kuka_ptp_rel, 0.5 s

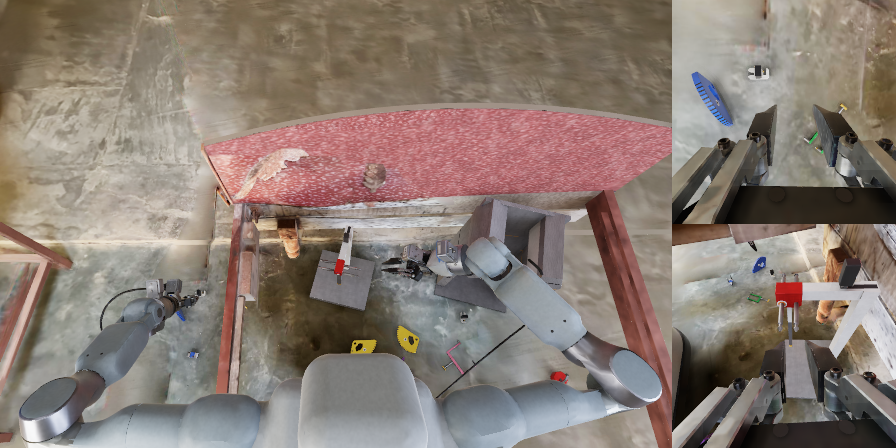R joints -1 13 -39 115 52 -24 -49, 395 -117 466, 14 75 -65, 98 -18 0, 18. L joints -4 -1 80 -89 -98 24 2, 377 521 194, 36 -11 -92, 7 -99 14, 31. Camera 53 30 1549, 40 -1 -91, -1 -100 0

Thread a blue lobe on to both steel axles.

R: GRIP(19.1)
L: PTP_REL {A1 3.19, A2 -5.15, A3 2.14, A4 6.93, A5 -12.18, A6 -3.24, A7 -8.16}
L: GRIP(32.0)
